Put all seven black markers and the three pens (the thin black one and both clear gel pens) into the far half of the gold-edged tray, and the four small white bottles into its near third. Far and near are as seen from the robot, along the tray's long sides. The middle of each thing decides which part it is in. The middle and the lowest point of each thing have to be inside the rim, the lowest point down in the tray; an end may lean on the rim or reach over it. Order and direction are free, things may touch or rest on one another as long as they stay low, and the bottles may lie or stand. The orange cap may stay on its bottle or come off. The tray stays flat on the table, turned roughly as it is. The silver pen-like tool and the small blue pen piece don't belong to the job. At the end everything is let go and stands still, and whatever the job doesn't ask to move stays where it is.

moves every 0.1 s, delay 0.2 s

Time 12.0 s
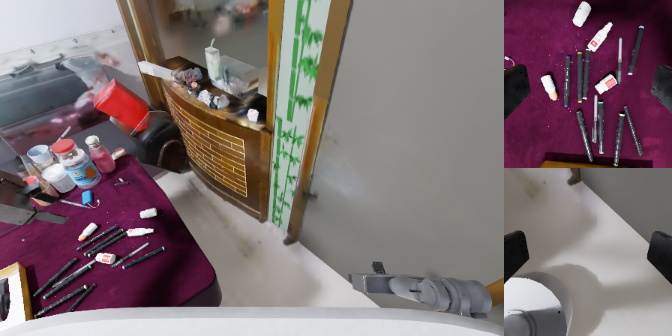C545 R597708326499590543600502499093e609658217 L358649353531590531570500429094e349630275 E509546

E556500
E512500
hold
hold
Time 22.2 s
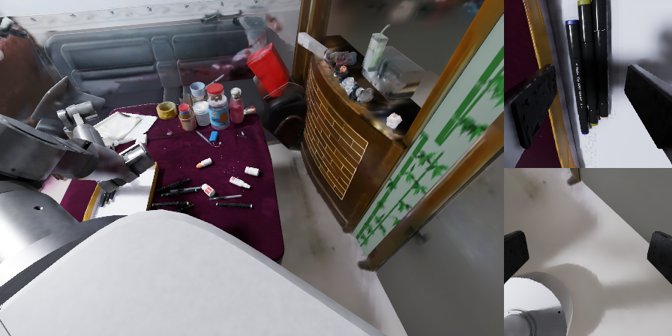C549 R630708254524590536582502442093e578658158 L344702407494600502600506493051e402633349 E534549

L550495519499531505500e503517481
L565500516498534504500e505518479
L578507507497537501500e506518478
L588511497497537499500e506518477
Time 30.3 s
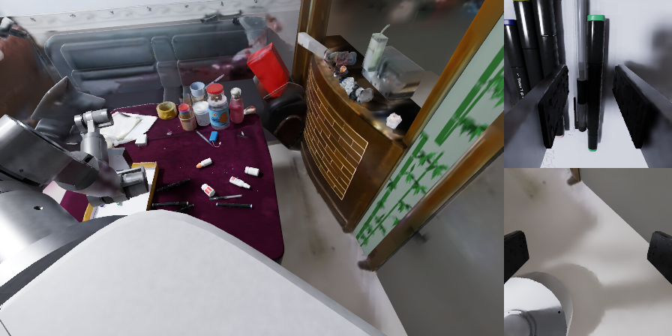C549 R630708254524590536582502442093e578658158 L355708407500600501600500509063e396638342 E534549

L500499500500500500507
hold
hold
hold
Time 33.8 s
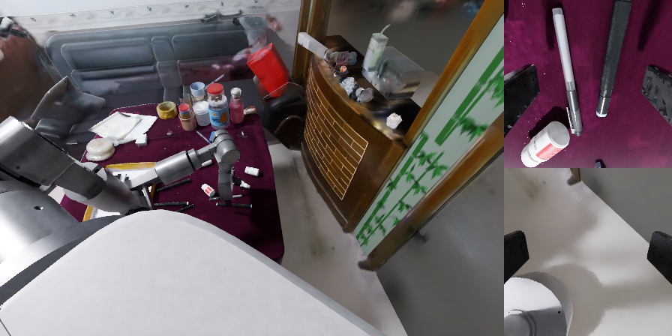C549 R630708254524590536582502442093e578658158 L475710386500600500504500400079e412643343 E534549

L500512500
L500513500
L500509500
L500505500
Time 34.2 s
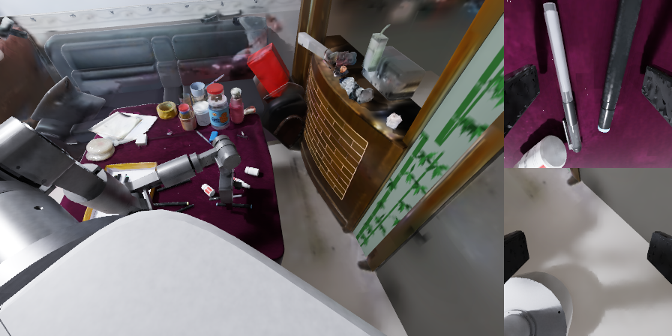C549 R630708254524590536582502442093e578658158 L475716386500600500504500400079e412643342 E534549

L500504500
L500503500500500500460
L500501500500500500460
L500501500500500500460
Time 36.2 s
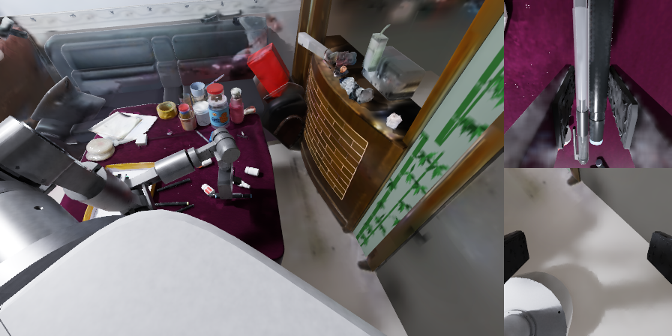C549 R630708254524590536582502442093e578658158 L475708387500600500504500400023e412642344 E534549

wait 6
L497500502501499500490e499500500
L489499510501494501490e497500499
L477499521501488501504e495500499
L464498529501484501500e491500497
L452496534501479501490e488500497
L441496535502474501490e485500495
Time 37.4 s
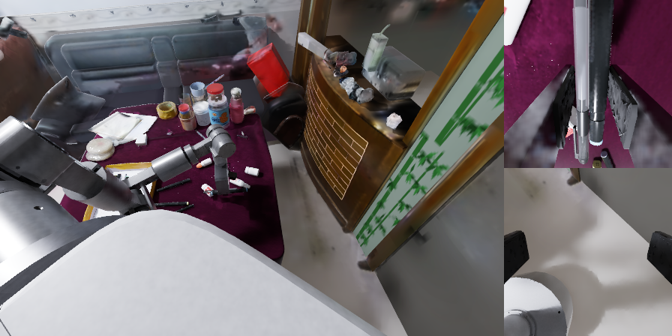C549 R630708254524590536582502442093e578658158 L466706395500600502520502402023e410642343 E534549

L431496535502471501504e484500494
L423496530501470501500e484500493
L418495523501468501490e484500492
L414496515501467500490e484500491
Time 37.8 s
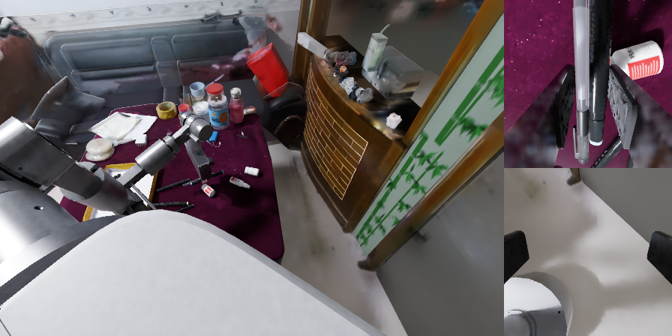C549 R630708254524590536582502442093e578658158 L437704410498600503559504419023e403642341 E534549

L414496508501467499504e484500491
L417497499500468499500e486500492
L422498492500469499490e488500492
L430498487500471499490e489500492
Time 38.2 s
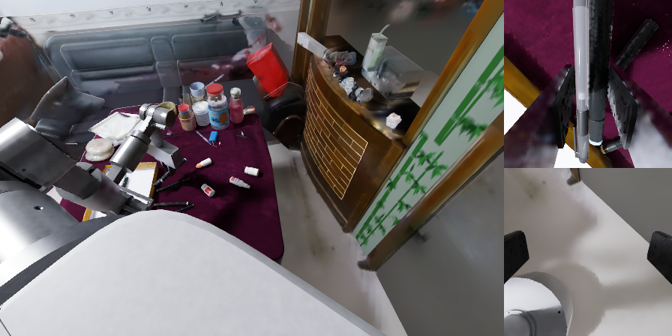C549 R630708254524590536582502442093e578658158 L400703414497600503591504458023e397642337 E534549

L439499483499475498504e490500493
L450500482500478498500e492500494
L461501484500482498490e494501495
L473501487499488499490e496500497
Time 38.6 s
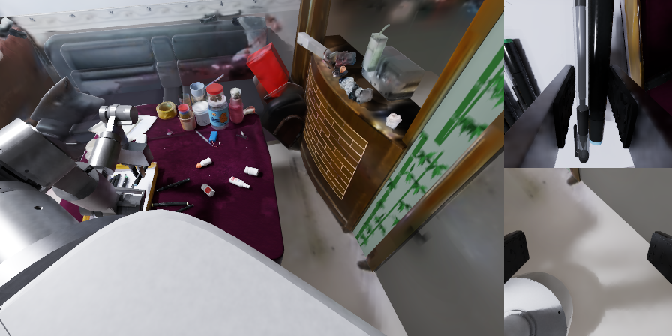C549 R630708254524590536582502442093e578658158 L373702408499600501600501496023e393642334 E534549

L485500493500493500504e497500498
L494500497e499500499
L498500499500500500490
hold
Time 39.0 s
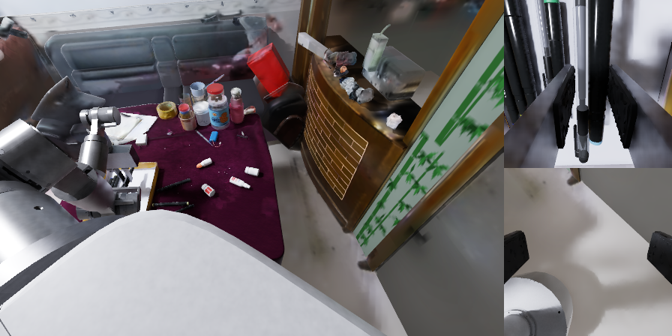C549 R630708254524590536582502442093e578658158 L365703404500600501600500509023e391642333 E534549

L500501500500500500504
hold
L501506500500500500490
L501512499
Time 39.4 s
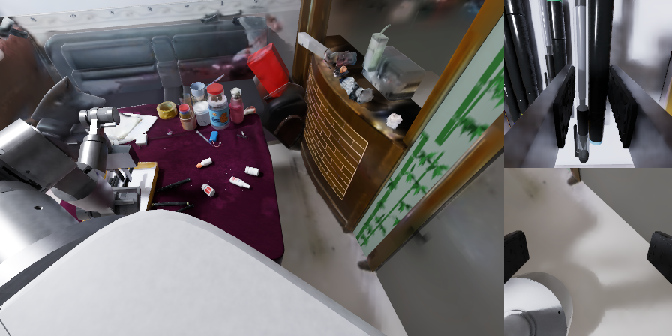C549 R630708254524590536582502442093e578658158 L365702404500600501600500509023e391642333 E534549

L500514499500500500504
L500514499
L501514499500500500490
L501513499
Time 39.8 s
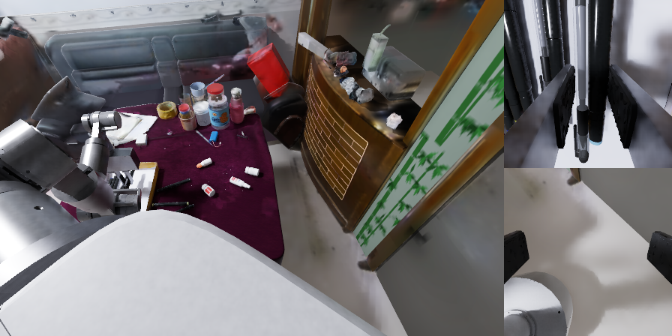C549 R630708254524590536582502442093e578658158 L365708403500600501600500509023e392643332 E534549

L500511499500500500504
L500506500
L500506500500500500490
L500508500
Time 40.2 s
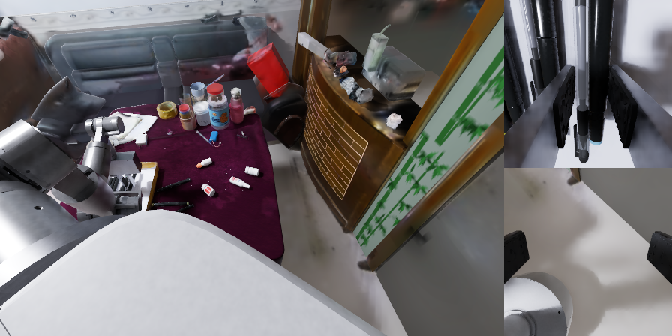C549 R630708254524590536582502442093e578658158 L365712403500600501600500509023e392644331 E534549

L500508500500500500504
L500506500
L500505500500500500490
L500505500
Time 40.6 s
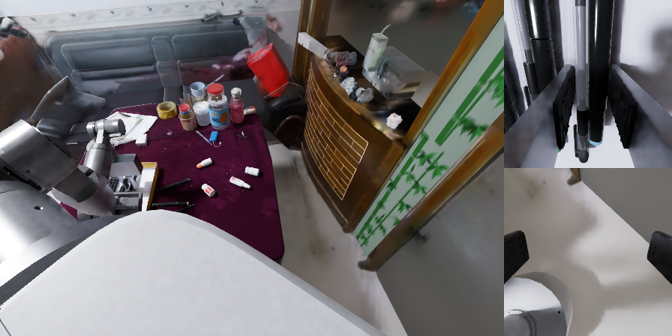C549 R630708254524590536582502442093e578658158 L365715403500600501600500509023e392644331 E534549

L500503500500500500514
L500500500500500500510
L500494500
L500489500
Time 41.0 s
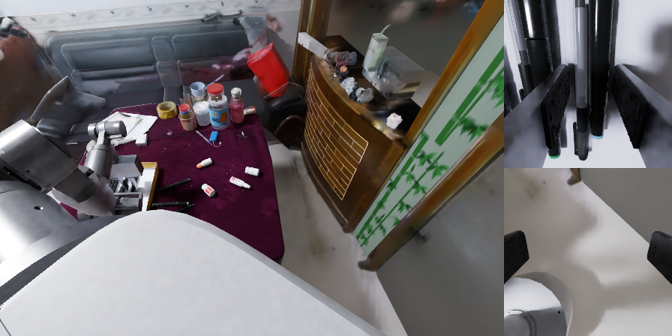C549 R630708254524590536582502442093e578658158 L365716403500600501600500509034e393644330 E534549

L499487500
L500487500
L500493500
hold
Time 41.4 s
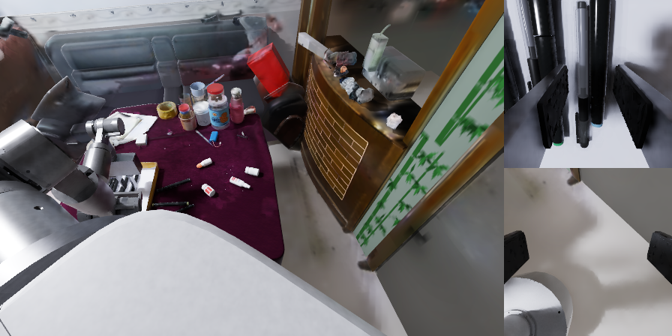C549 R630708254524590536582502442093e578658158 L365711403500600500600500509033e392644331 E534549

hold
hold
L502498504500503500500e498499501
L508492515502510501500e493496503
L516486527504519503500e487494504
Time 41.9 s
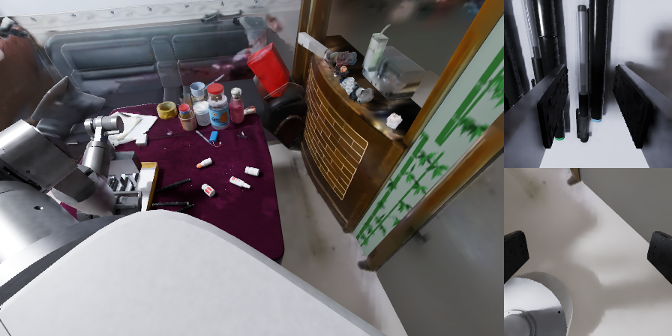C549 R630708254524590536582502442093e578658158 L366709404499600501600501505033e390642332 E534549

L527483532505528504500e481491506
L539484530504535504500e478488507
L549489521502538503500e477486509
L555496508500539502500e478486509
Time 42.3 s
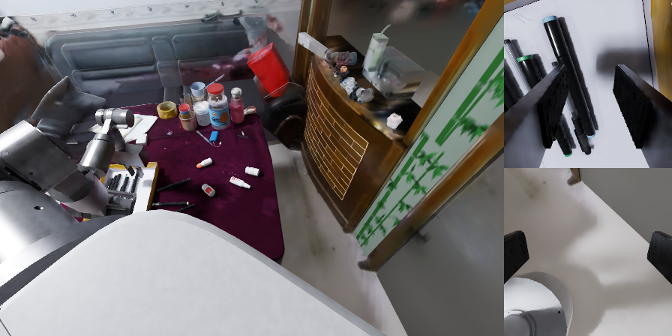C549 R630708254524590536582502442093e578658158 L378703416497600507594506467033e385639334 E534549

L556504493497538501500e480486509
L553509481495535501500e482486509
L544511474494530500500e486488507
L531511474494523500500e490491505
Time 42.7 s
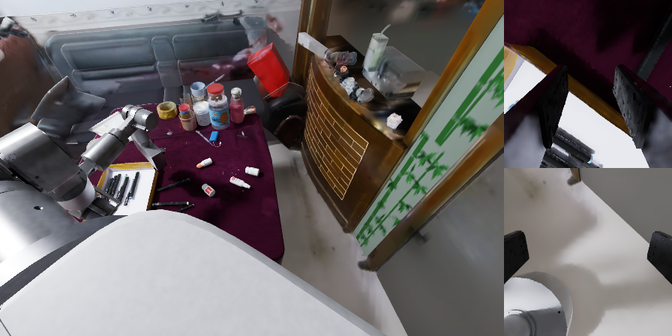C549 R630708254524590536582502442093e578658158 L404705413499600504556504417033e376633338 E534549

L517507483497513500500e494495502
L505503493499504500500e497498500
hold
hold
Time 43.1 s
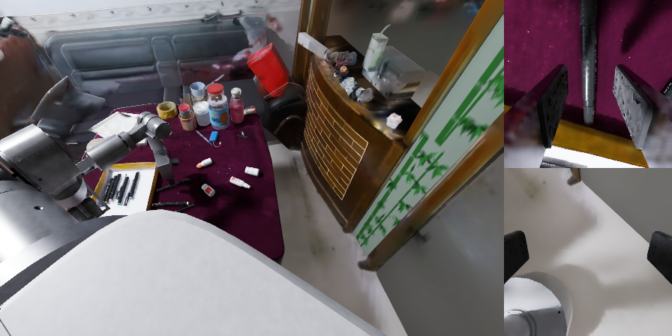C549 R630708254524590536582502442093e578658158 L411707407500600500542500409033e373631339 E534549

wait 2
L500506500500500500504
L501512500
L501514500
L501514501
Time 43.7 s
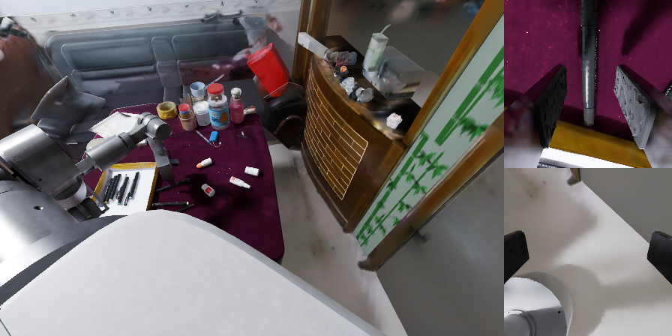C549 R630708254524590536582502442093e578658158 L411710407500600500542500409037e374631339 E534549

L500509501
L500509500
L500513500
L500510500
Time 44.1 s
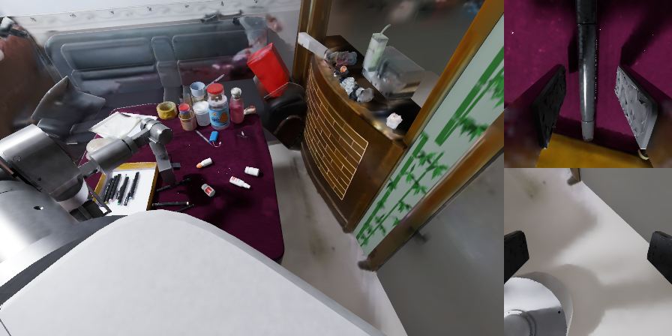C549 R630708254524590536582502442093e578658158 L411714407500600500542500409037e375632338 E534549

L500505500
L500503500500500500471
L500502500500500500471
L500501500500500500490
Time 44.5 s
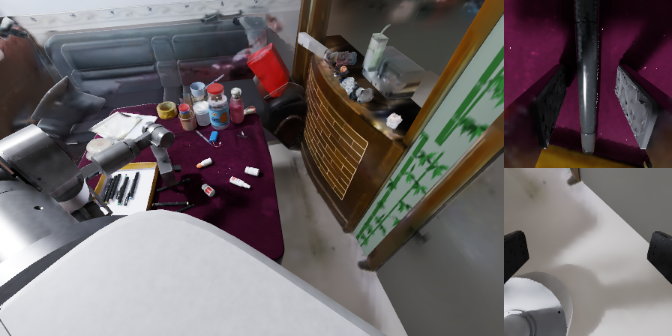C549 R630708254524590536582502442093e578658158 L411717407500600500542500409018e375633338 E534549

hold
L500494501500500500495
L499488501500500500495
L499493500
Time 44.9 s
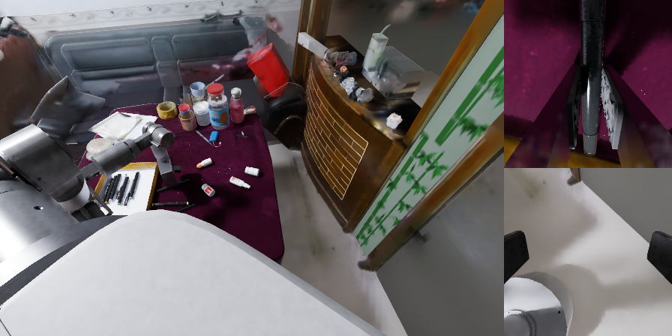C549 R630708254524590536582502442093e578658158 L411717407500600500542500409013e375633338 E534549

L500493500
L500488500
L499486500
L499486500
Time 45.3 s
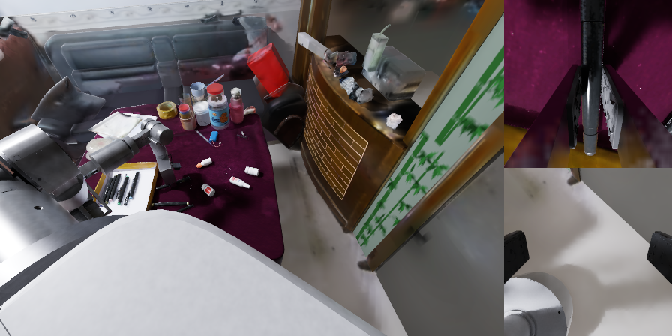C549 R630708254524590536582502442093e578658158 L411713407500600500541500409013e374632339 E534549

L500487500
L500487500
L500486500
L500491500
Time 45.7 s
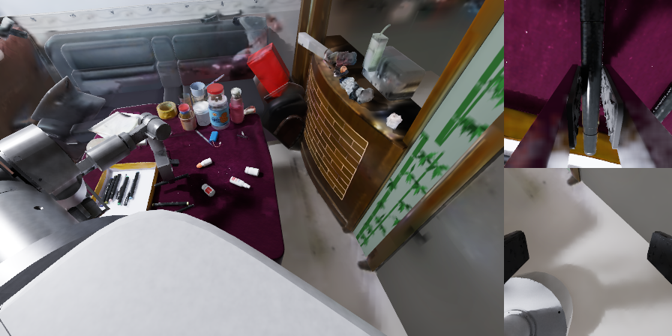C549 R630708254524590536582502442093e578658158 L411707407500600500542500409013e373630340 E534549

L500497500
hold
hold
hold
